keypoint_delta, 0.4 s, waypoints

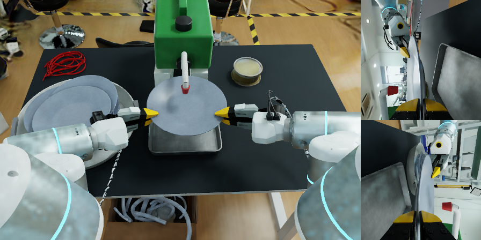R 123 695 583, -91 30 28, -28 -95 12, 4. L -69 697 583, 86 23 45, -20 97 -11, 3. Camera 845, 1 78 63, 100 -1 0

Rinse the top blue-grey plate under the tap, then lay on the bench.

R526510496499495502502504501 L527510496502496501500504500
